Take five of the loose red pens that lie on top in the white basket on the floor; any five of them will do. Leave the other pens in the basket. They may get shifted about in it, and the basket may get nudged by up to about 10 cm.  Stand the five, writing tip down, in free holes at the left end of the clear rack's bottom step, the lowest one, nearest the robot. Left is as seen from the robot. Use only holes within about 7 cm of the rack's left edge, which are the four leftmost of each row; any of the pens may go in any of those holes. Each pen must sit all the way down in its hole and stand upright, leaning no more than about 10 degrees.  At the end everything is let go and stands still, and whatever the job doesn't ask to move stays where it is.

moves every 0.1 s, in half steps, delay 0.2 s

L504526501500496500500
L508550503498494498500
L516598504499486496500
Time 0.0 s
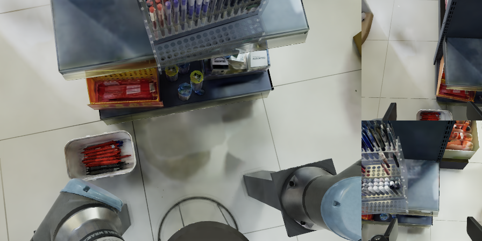C582 R575586327489588546597499526088 L399583282489588546597500523088

L521636505497480495500
L527676506495472493500
L531704507495464491500
L536722505493458491500
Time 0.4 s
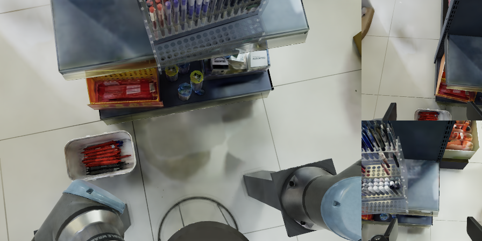C582 R575586327489588546597499526088 L400593283488588545596499528088

L538730503494452489500
L540736500492448489500
L543738496492444487500
L544740490492440487500
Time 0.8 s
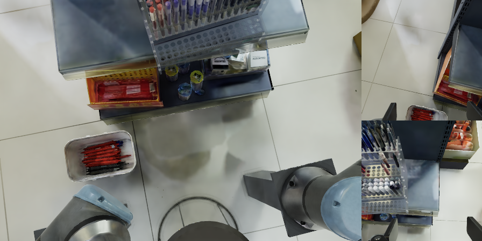C582 R575586327489588546597499526088 L404619284484590541590496543088

L544740486490438484500
L547738481490436484500
L548738477490434484500
L549736469490434484500
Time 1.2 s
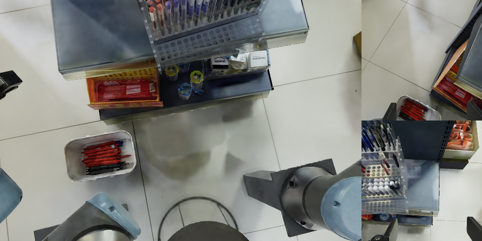C582 R575586327489588546597499526088 L409651283480593532574493567088

L550736463490434484500
L551734457490434484500
L554734451488432484500
L555730443488434484500
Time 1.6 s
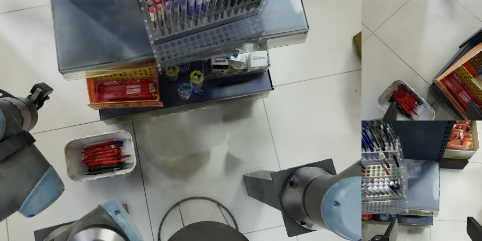C582 R575586327489588546597499526088 L414676281479595523556492583088

L556730437488434484500
L556728433490436484500
L554728431490438486500
L552730433490442486500
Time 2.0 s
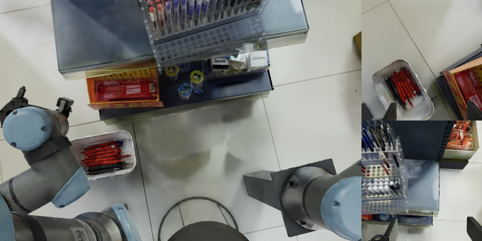C582 R575586327489588546597499526088 L421708275481597512527493596088

L550730436490444486500
L547734442492448489500
L544736446492452489500
L537730453493458491500
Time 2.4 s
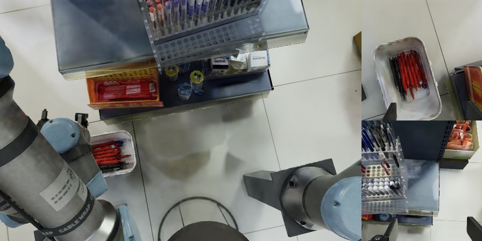C582 R575586327489588546597499526088 L426735267485599504503497600088

L532722460493462491500
L523698467497472493500
L518674476499482496500
L511636481500490498500
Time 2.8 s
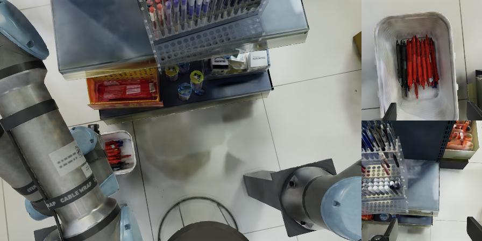C582 R575586327489588546597499526088 L430759263488599499487499599088

L508604489
L503568492
L503542496
L500522498
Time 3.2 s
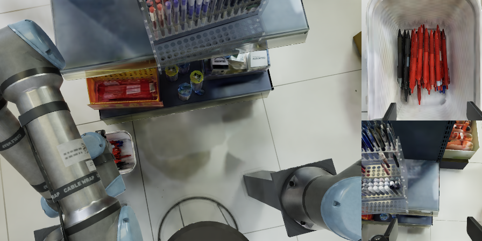C582 R575586327489588546597499526088 L432778260489599498481500598088

L500512498
L500506500
hold
hold
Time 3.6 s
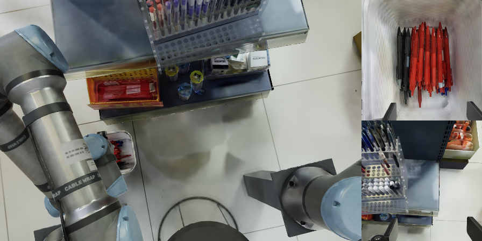C582 R575586327489588546597499526088 L432780260489599498481500598088

hold
hold
hold
L512520490493502495460
L523542479485506490460
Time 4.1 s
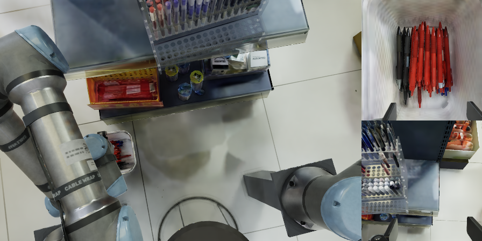C582 R575586327489588546597499526088 L432781260489599498481500598088

L539576467470510482460
L548604459459516474490
L544616462465514477460
L537618467472510482460
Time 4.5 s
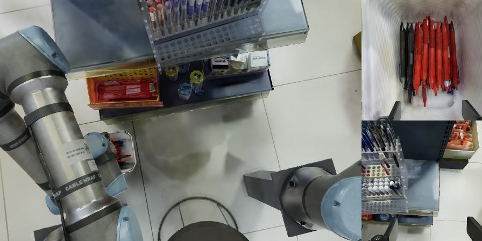C582 R575586327489588546597499526088 L435787258494599491484508598063

L526600477483506489464
L516584486491504495465
L509556491496502497470
L505534495498502500482
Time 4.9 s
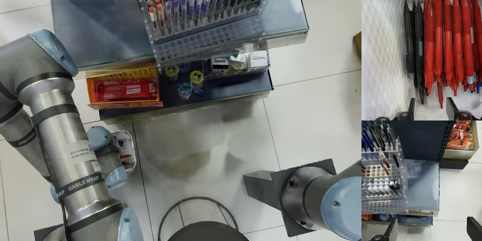C582 R575586327489588546597499526088 L439800254501598480489520597030

L503518496498500500495
L502508498
L502504498
hold
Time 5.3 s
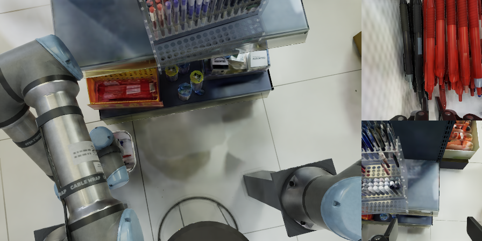C582 R575586327489588546597499526088 L440804254501598479489521597012

hold
hold
hold
hold
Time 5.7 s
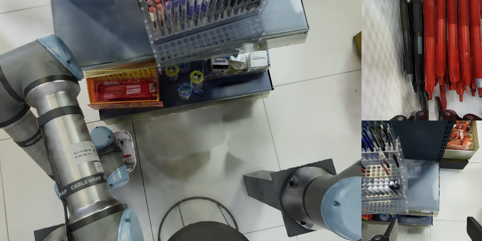C582 R575586327489588546597499526088 L440805253501598479489521597012

L498504500
L498508500
L498512498
L498514498
L498514498
L498512498
L498510500
L498506500
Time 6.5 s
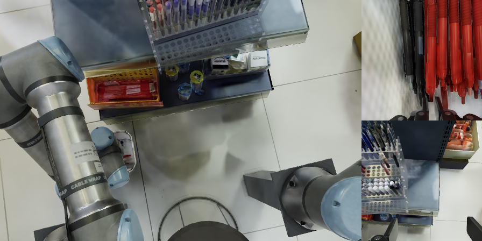C582 R575586327489588546597499526088 L440806253501598479489521597012

L498504500502502500488
L498502500502502500488
L500502500502502500488
hold
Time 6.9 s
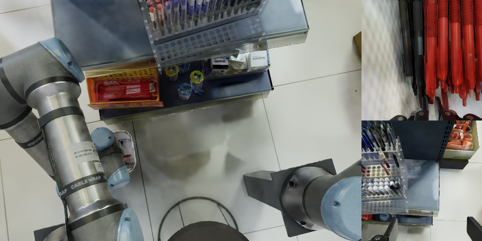C582 R575586327489588546597499526088 L440807253501598479489521597012

L500500502500500500493
L500500502500500500493
L500500502500500500493
hold
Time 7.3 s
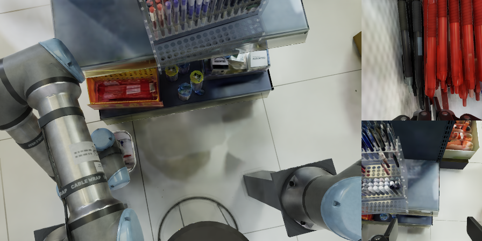C582 R575586327489588546597499526088 L440807253501598479490521597007

L500474500
L500448500
L497400510508496497493
L491362521517492496493
L485328536531484494493
L481306548541478494493
L490288555535478493493
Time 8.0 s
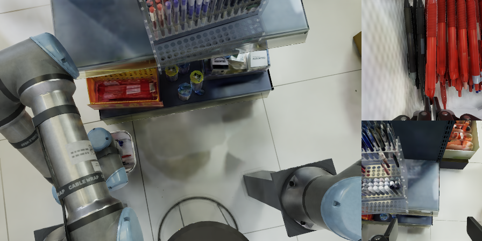C582 R575586327489588546597499526088 L439795254502599483488517598007

L501276561527480496493
L527272565517480494493
L553274568511480496493
L577280568509480495493
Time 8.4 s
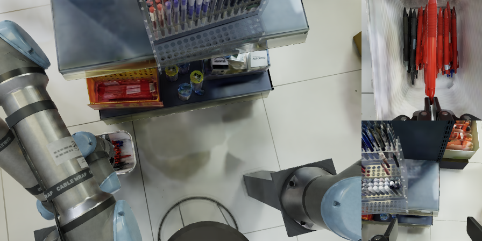C582 R575586327489588546597499526088 L438774260505600497480504598007

L593284566509480495493
L604288566511478496493
L610290564511478494493
L614292563511478494493
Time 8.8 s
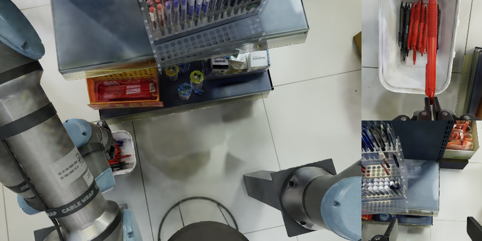C582 R575586327489588546597499526088 L445747269507600501472501596007

L614294563511478494493
L614294561511478494493
L614294561511480496493
L614294561516476490493
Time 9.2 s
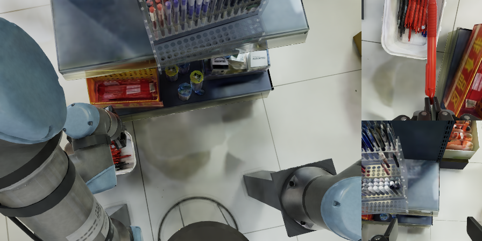C582 R575586327489588546597499526088 L458722278509599507464497593007

L615294559522472487493
L609306554533460479493
L602318551542450472493
L592334546547444466493
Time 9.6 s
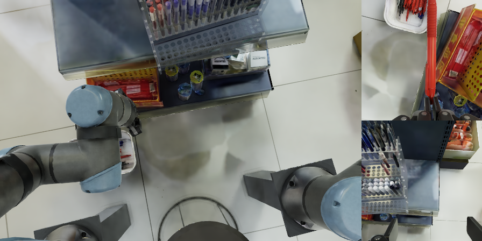C582 R575586327489588546597499526088 L473695287512598516453492588007

L583348542552440463493
L575362539554438461493
L569370536556436462493
L567376538556436460493
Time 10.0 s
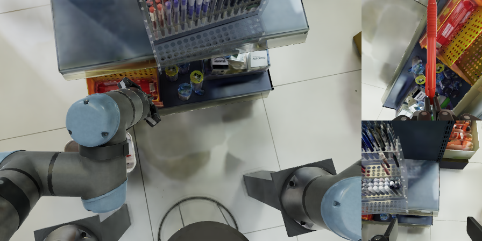C582 R575586327489588546597499526088 L484676293518590539432483571007

L563378537556434460493
L563378541556434460493
L562378545555434457493
L563372554555436457493
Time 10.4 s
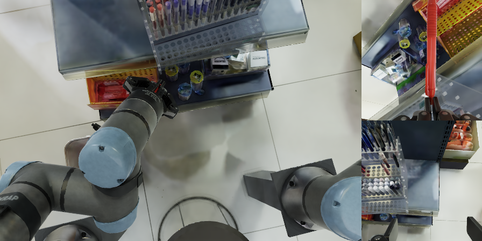C582 R575586327489588546597499526088 L492661298517575564413481546007

L563366564557436458493
L557372567550442463493
L553380568545450466493
L542402561534462475493
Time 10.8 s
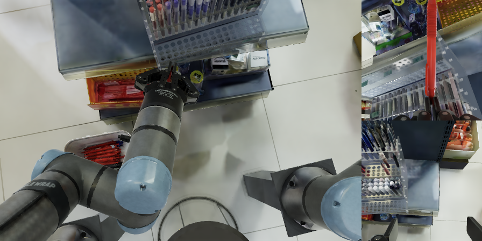C582 R575586327489588546597499526088 L499646305508556582402489517007

L533424551525472481493
L521450535516482488493
L513470522509490493493
L506484511505494497493
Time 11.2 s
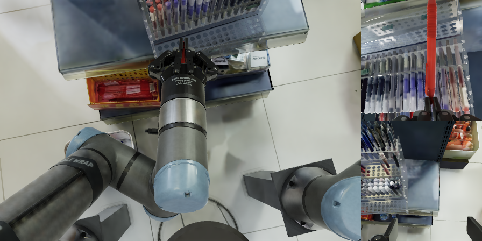C582 R575586327489588546597499526088 L504635311501545589400497502007

L503492505
hold
hold
hold
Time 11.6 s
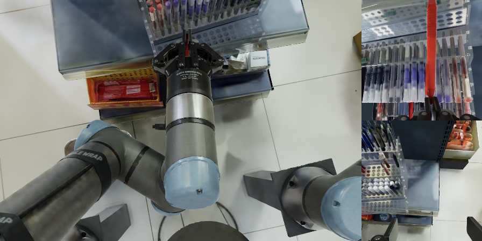C582 R575586327489588546597499526088 L505632313498542591400499498007

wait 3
L494496511508500499493
L487490520514500500493
L477480531533500499493
L470472536549500499493
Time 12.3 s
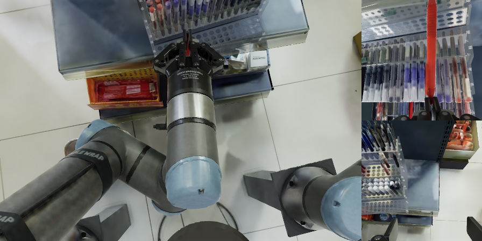C582 R575586327489588546597499526088 L505632314498541591400500498007

L466472538559500500493
L465474535565500499493
L465484533559500500493
L467496532550500501493
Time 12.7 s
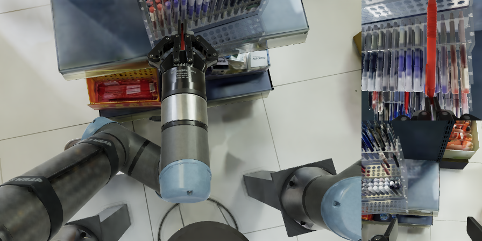C582 R575586327489588546597499526088 L502629319498522597400500498007

L474508527534500501493
L481518521522500501493
L488524514512500500493
L495528509506500501493
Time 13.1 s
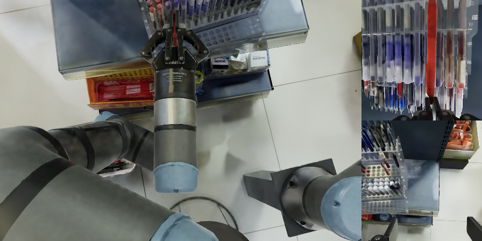C582 R575586327489588546597499526088 L498629322498503600400501498007

L497530506
L497530504
L500534502
L500538502
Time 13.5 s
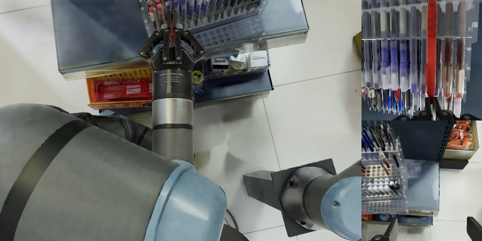C582 R575586327489588546597499526088 L497632323498501600400501498007

L500546500
L500554500
L498556500
L498556500
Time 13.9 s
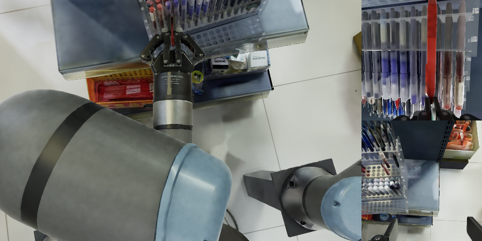C582 R575586327489588546597499526088 L497637324498501600400500498007

L498550500
L500542500
L500532500
L500524500
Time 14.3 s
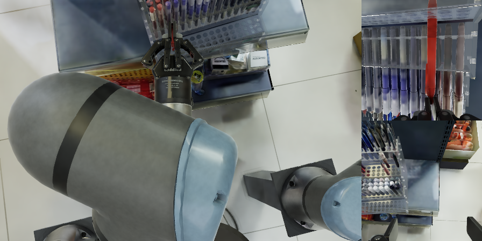C582 R575586327489588546597499526088 L497644324498501600400500498007

L500514500
L500508500
hold
hold
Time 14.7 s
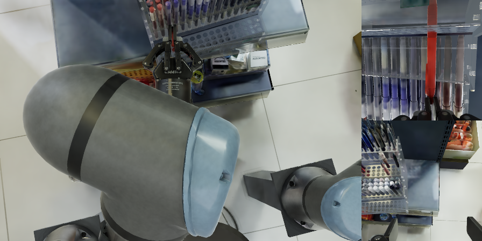C582 R575586327489588546597499526088 L497646324498501600400500498007

hold
hold
L500500500500500500514
L500502500500500500506
L500502498500500500506
